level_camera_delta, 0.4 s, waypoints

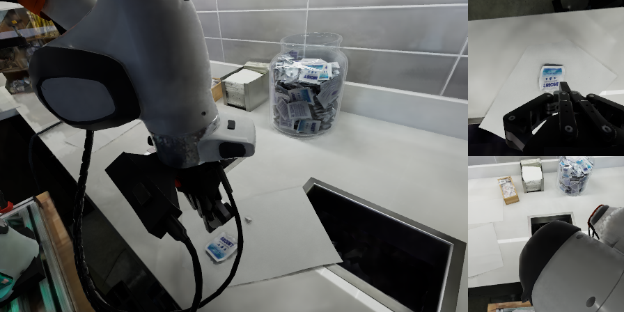R -77 342 249, 0 100 0, -67 0 74, 0. Camera 404, -6 61 79, 99 11 0

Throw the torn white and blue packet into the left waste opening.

R501501499500504500515
